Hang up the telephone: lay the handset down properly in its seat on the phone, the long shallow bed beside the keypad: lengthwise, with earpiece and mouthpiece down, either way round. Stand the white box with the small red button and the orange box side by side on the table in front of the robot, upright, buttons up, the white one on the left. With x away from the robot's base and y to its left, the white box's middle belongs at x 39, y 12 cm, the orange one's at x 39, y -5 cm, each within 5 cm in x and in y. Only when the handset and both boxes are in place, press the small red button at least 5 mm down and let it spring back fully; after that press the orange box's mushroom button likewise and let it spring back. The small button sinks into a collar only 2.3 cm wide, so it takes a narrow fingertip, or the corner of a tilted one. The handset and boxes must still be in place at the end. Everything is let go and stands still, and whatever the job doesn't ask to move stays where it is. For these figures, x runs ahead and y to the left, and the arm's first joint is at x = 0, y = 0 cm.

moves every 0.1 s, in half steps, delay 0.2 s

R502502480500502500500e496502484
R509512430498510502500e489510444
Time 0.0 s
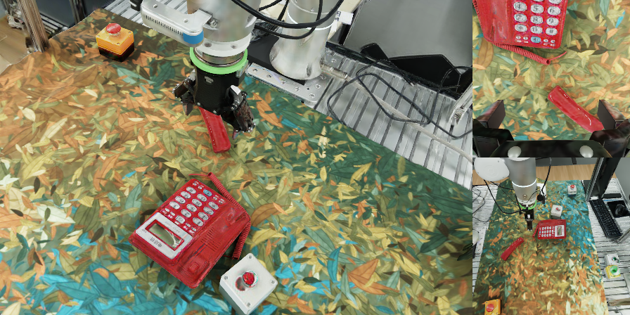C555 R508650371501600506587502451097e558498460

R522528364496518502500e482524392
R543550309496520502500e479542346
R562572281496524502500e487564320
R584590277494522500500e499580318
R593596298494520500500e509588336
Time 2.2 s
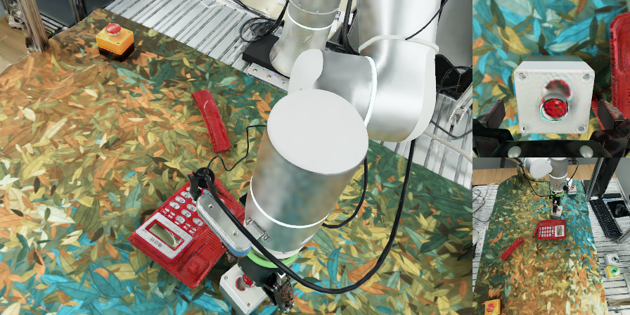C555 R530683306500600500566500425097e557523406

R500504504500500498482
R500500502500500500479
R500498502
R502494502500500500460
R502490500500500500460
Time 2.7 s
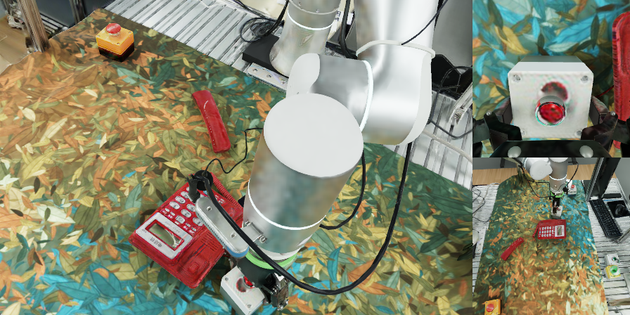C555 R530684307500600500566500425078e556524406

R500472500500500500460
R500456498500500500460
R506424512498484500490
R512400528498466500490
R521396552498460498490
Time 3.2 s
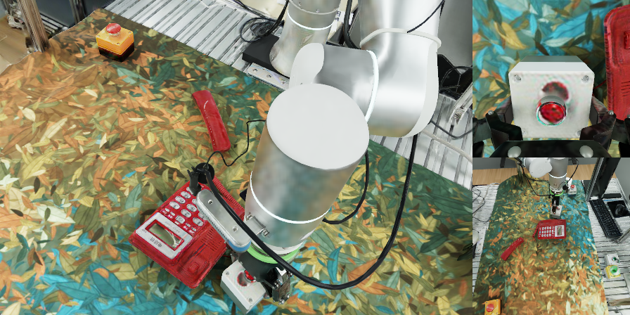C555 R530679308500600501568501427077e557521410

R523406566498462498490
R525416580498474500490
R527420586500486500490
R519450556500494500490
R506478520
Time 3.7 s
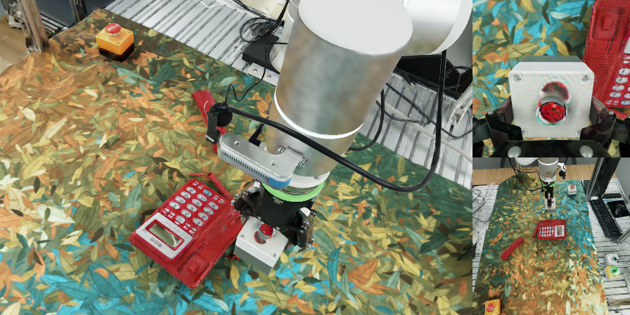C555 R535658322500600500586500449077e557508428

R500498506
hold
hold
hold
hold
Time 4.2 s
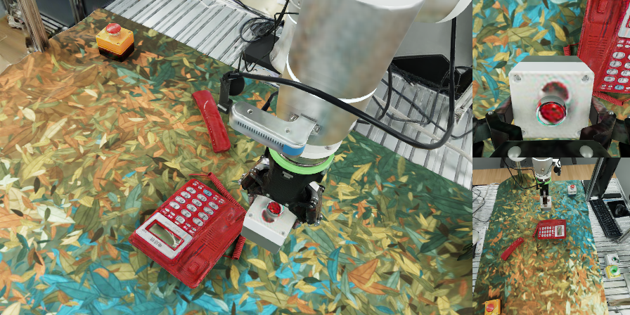C555 R536653327500600500587500451077e558505436

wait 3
R504508508e502498504
R515528532e506494512
R529554568e512490522
R542578607e519486532
R544592641e521484540
R541596665506498500490e519484544
R531590675506498500490e515484546
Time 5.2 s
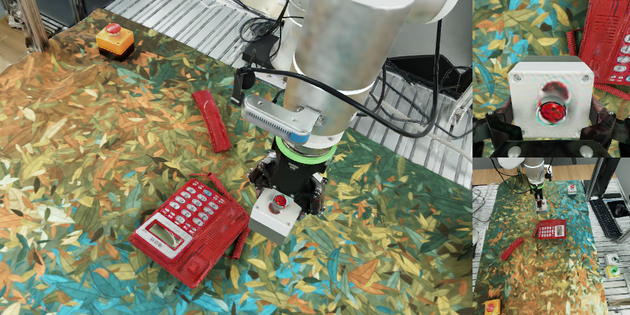C555 R542663337500600497587499450077e560503441

R523576668506498500490e513486542
R514558642506500500490e509490534
R508538598e504494522
R501518550e502498510
R500506516
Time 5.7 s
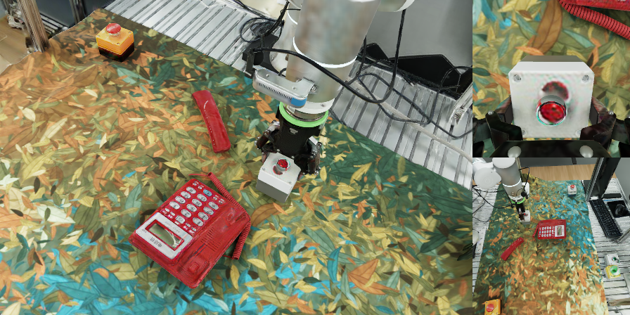C555 R549679369500600499587499451077e563500449

hold
hold
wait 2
R500508500
R500518500
R500522506
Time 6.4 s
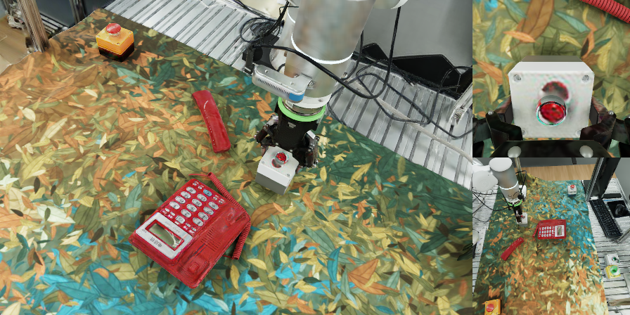C555 R549680373500600499587499451077e563499450

R500518508
R500510506
R500506502
R500502502502500500521
R500502502502500500521
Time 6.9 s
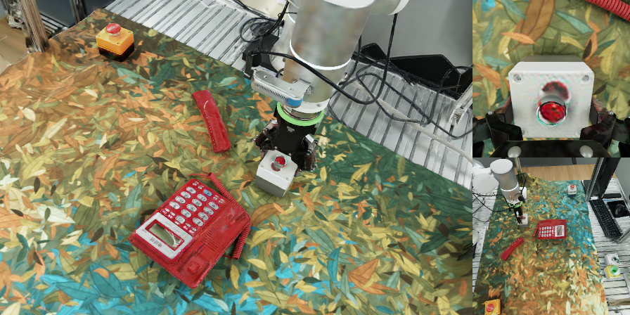C555 R549683373500600499587499451077e563500447

R500482500500500500521
R500462500500500500513
R500448496
R500444490
R482424500502484500500
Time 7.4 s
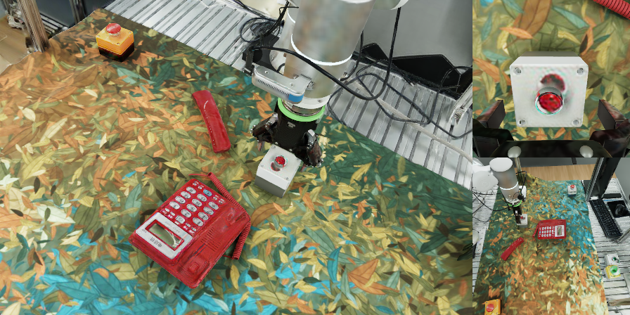C555 R549680375500600501587500451097e563499452

R462404511508468500500
R442396509508466498500
R432400507506468498500
R454438499502486500500
R480472488
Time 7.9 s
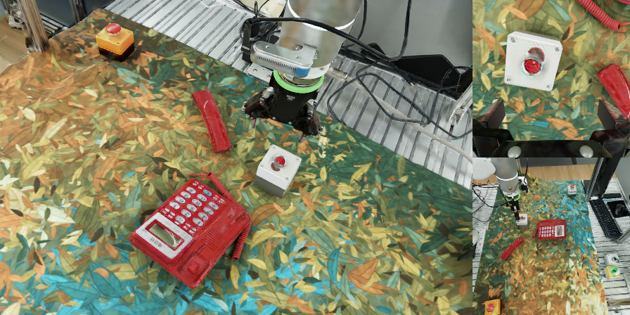C555 R542662380500600510596503473097e562497468

R496496498
R498500504
hold
R498500504
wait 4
R490508506502496500500e500500494
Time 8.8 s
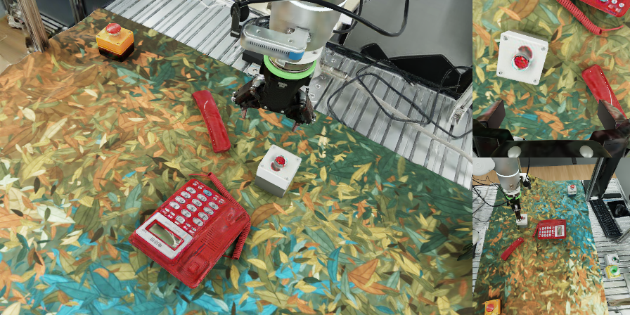C555 R537656380500600509597503476097e561497472

R464526521504486504500e500500482
R431552545508478506500e497502466
R413578578514470506500e493504450
R406594606520464504500e485506438
R414598622524462500500e479510434
R434594627524462494500e471512438
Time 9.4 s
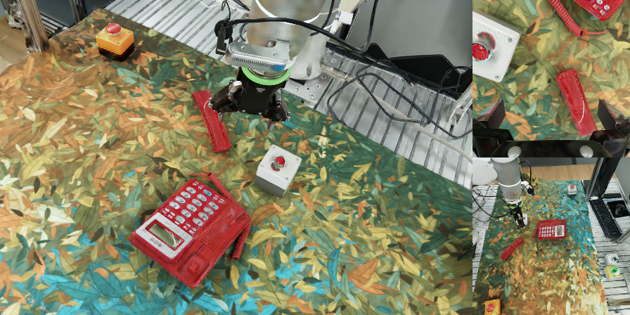C555 R523665387493599513600508498097e560497466

R458584617520464492500e469512449
R478566598516472492500e473512460
R493544570512484492500e482508474
R501522534506494496500e490504486
R500508506
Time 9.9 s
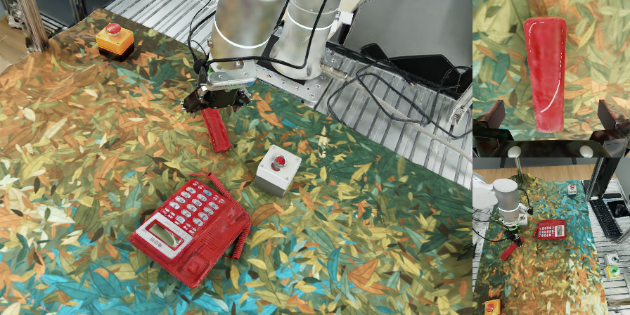C555 R510683411491596525595501530097e555499455

hold
hold
hold
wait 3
R500512502500500500475
R500524502500500500475
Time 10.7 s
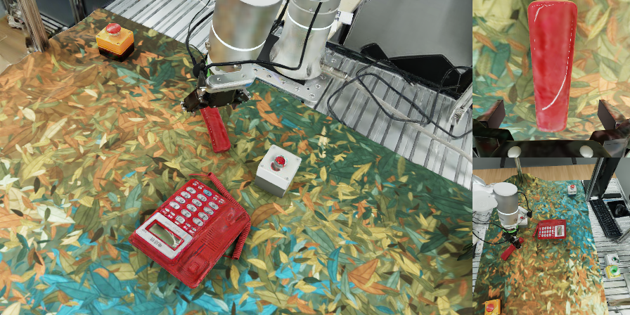C555 R510685413491596526595500532097e554500453

R500528510500502500477
R500524512502502500495
R500518512
R500508506502500500474
R500502502500500500474
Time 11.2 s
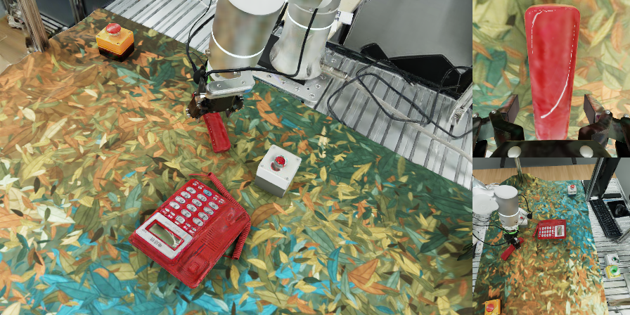C555 R510690413491596526595500532073e552501448

R500498502500500500471
R500498502500500500490
R500494500500500500460e492498516
R500490502500500500460e494496520
R500472498500500500460
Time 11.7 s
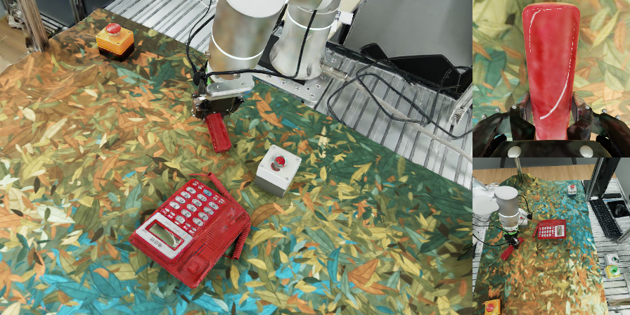C555 R510690414491596526595500532044e552501448

R500456494500500500460
R491428466494516500490
R483406444490534502490
R479430442490522504490
R483466456492504502490
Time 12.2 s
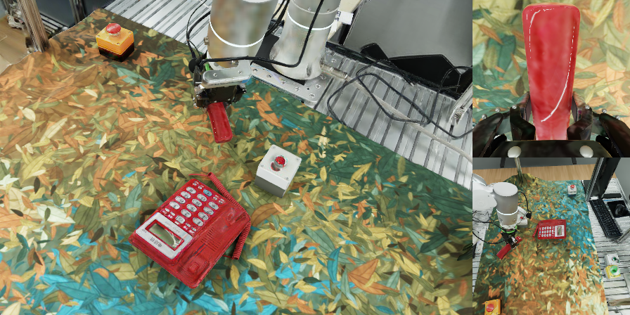C555 R511681415495596529597499523044e554499456

R498492490
hold
hold
hold
R498498486500504502490e498502494
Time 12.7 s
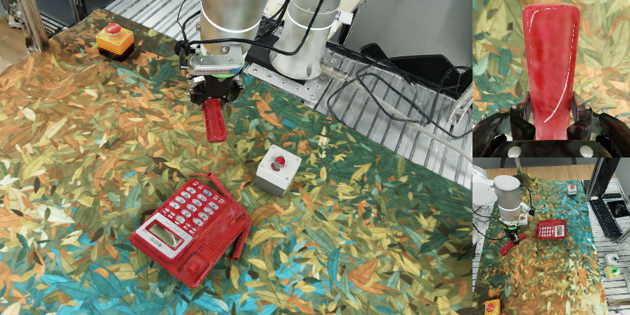C555 R508675409495597525598500518044e556498461

R495496456498512502490e492504476
R492494412494522502490e483510452
R488490368492532504490e479516428
R487488334490538504490e474526408
R493490308488544502490e474534394
R498494296488546502490e476542388
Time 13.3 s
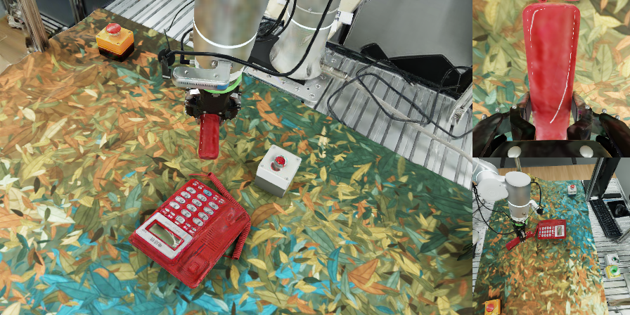C555 R508674392498597523600503497044e553501451

R504496294490544502490e482550384
R515500302492542500490e488554390
R519502318492538500490e494554400
R519504344492532500490e499550416
R518502380494522498490e501540436
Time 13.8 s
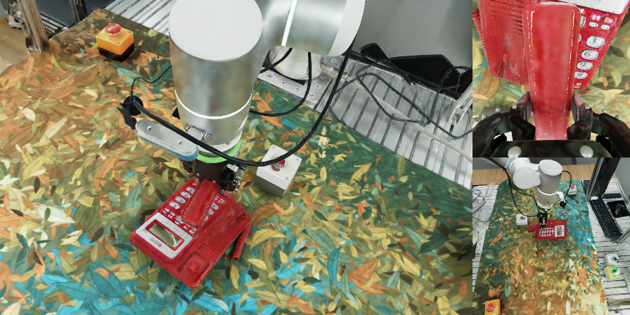C555 R511673349506599516590502456044e549510428

R511502426496512498490e501528460
R499500464498506502490e500512482
R496500488
hold
hold
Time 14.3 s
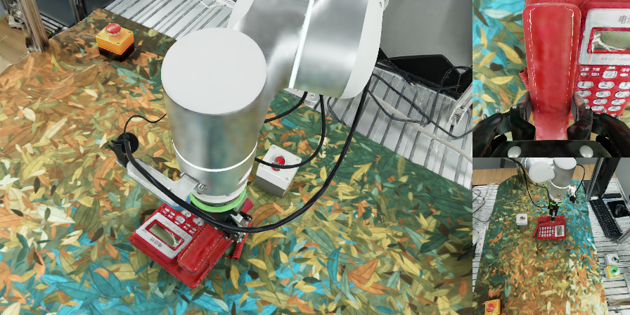C555 R514674329508599512582500443044e548517416

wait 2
R500512502
R500522502
R502530504
R502534506
R502522504
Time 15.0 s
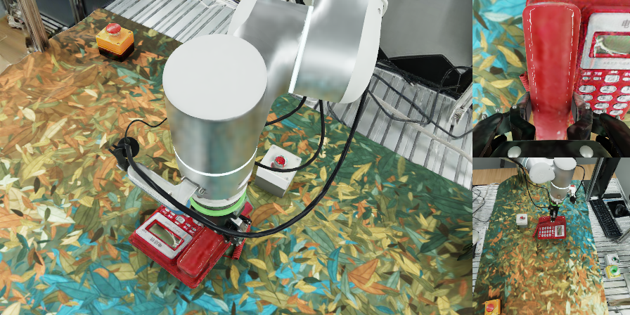C555 R513676328508599511582500443044e548518415

R502514504
R502510500
R502508500
R502506502
R502504502500502498540
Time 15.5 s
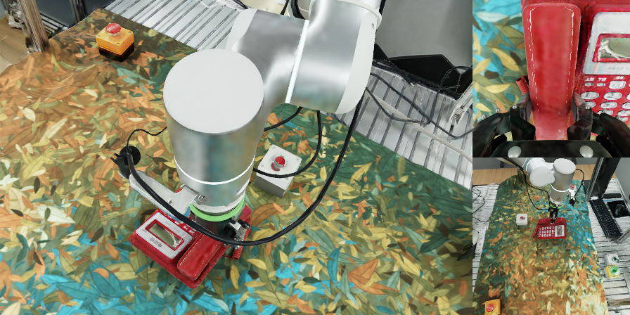C555 R513680329508599512582500443044e548520413

R502502502500502498540
R500478502500500500540
R498454500500500500540
R480420504490486504530
R460400509480472510515
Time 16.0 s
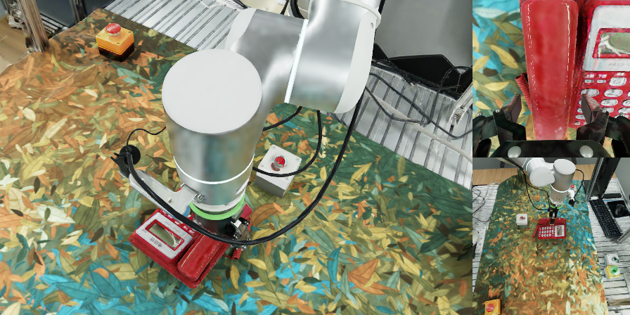C555 R514679330508599513582500443075e548519415

R472430514486484506500
R494476518
R502502512
R502502506
hold
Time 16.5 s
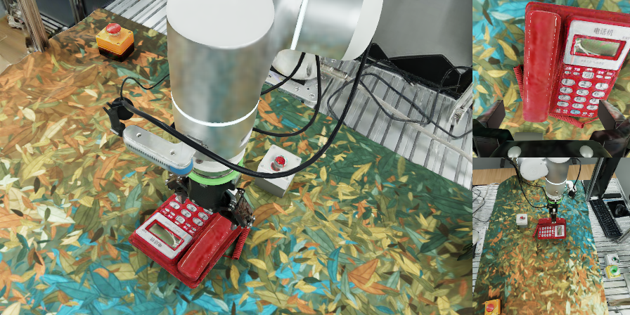C555 R509665331503600505588499453097e549511426

hold
R490500506e498500502
R462500523e488498510
R421504551e476496520
R379506582498500500500e465492533
R352510615e457490545
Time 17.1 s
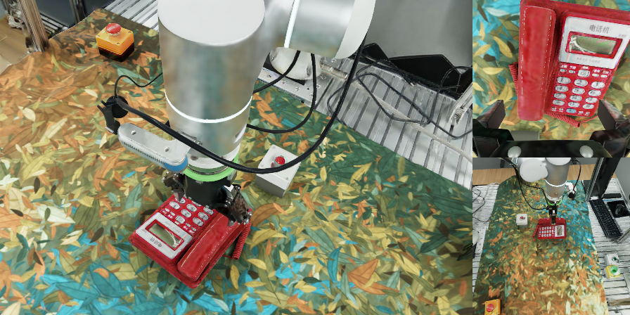C555 R505665334504600505589499454097e548511427

R333512649498504500500e451488557
R327514681498504500500e451488567
R332516711498504502500e455486577
R346518735498504502500e461486583
R368518754498504500500e469486587
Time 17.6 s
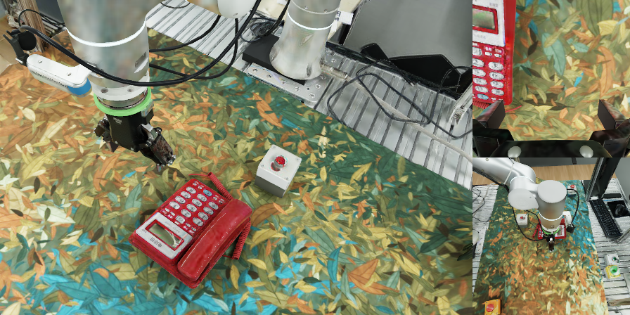C555 R469668364503600502591498459097e538509439

R395518764e478488588
R419516765500506502500e485488586
R446516757e495488582
R476516742500504500500e503488576
R494514720e509490568
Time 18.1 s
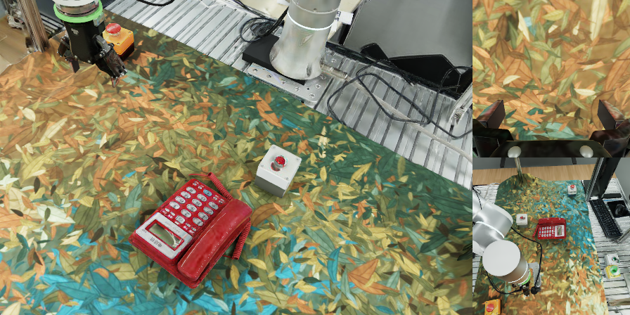C555 R441671423501600500592499462097e531506458

R507512690500506502500e513492558
R515508654e515492546
R522508614500502500500e513494534
R515504570e508496520
R507502530e504498508
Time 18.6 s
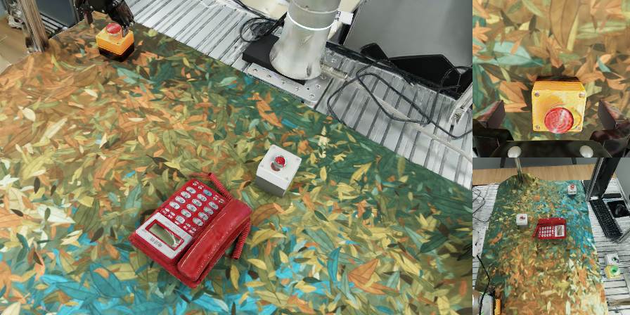C555 R440674468500600500593500462097e533504472

R500500506
hold
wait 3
R496510504
R496520508
R500530508
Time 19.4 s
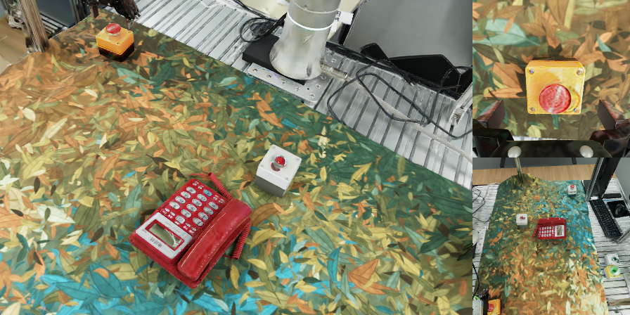C555 R441674474500600500592500462097e533504474

R502534506
R504536504
R506536504
R506536504
R506536504
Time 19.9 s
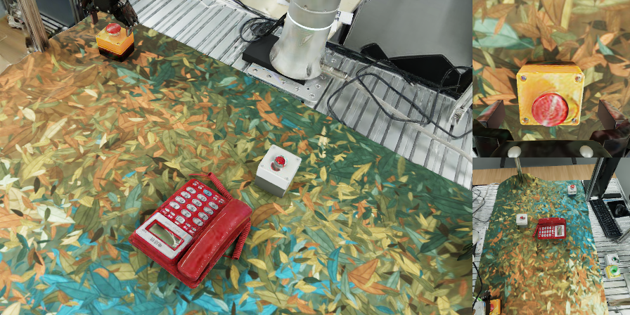C555 R440681475499600500592500461097e528506473

R506528502
R506520502
R502516502
R502510502500500500482
R502504502500500500482
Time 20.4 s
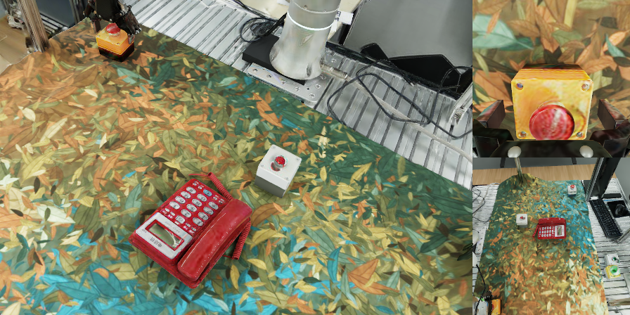C555 R441686475500600500592500461097e524508472

R502500500500500500479
R500498500
R500494500500500500460
R500490500500498500460
R498472500500498500460
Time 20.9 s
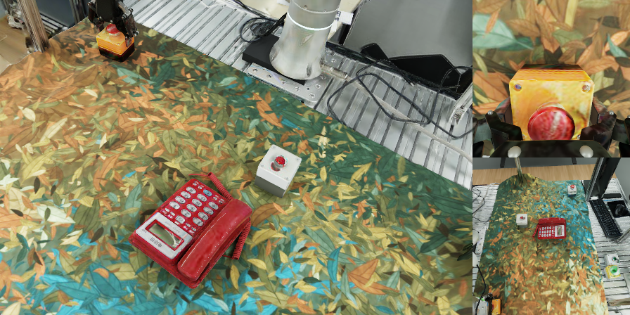C555 R441687475500600500592500461077e524508472

R498458500500500500460
R496426478500514502490
R499404458500528502490
R491430462500516504490
R484466482
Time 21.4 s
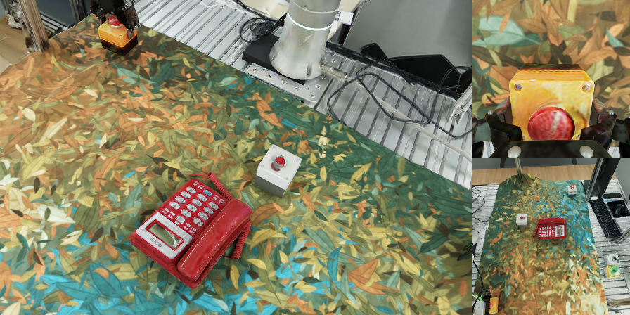C555 R444678474502600500589498454077e530505473

R496494498
hold
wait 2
R502500488e502500498
R511504456e504498490
R528512407e510498476
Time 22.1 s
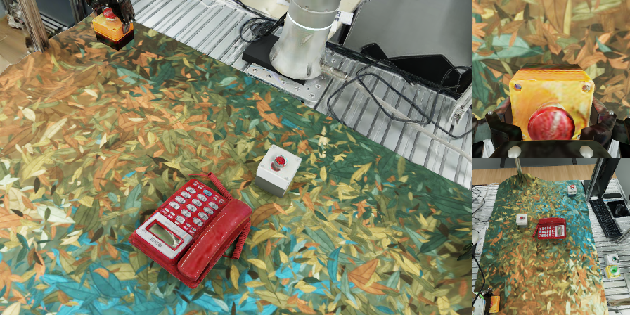C555 R442672470500600500587500450077e536503473

R552518361e515496466
R579522333500494500490e521494458
R607524318500492498490e529494455
R633528318500490498490e533494453
R649528327500492498490e537494457
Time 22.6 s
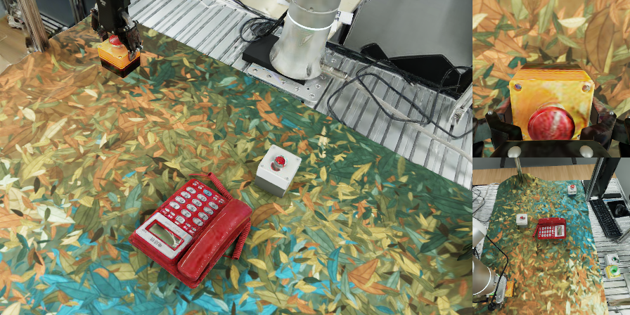C555 R452674443499600500585501447077e539502467

R667528347502492498490e541494461
R674528371502490498490e541494467
R670524395502490498490e542494473
R657522425502492498490e538496481
R631518448500492500490e532496487
